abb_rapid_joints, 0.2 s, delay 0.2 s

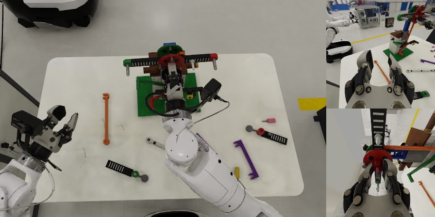R joints -67 -94 46 -97 15 28 -47, 561 7 309, 100 2 2, 2 0 -100, 23. L joints 112 -50 -109 -115 43 -27 -12, 459 306 261, 86 -51 -4, -51 -86 0, 41. Camera 186 53 897, 39 -2 -92, -6 -100 0
T_ROB_R: MoveAbsJ [-66.7,-94.2,46.2,-97.2,15.2,27.9,-47.2], vmax, fine, tool0;
T_ROB_R: g_MoveTo 23.4;
T_ROB_L: MoveAbsJ [112.5,-50.2,-109.1,-114.9,42.6,-26.7,-11.8], vmax, fine, tool0;
T_ROB_L: g_MoveTo 41.0;

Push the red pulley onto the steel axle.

T_ROB_R: MoveAbsJ [-66.7,-94.3,46.2,-97.1,15.2,27.9,-47.2], vmax, fine, tool0;
T_ROB_R: g_MoveTo 38.4;
T_ROB_L: g_MoveTo 39.5;
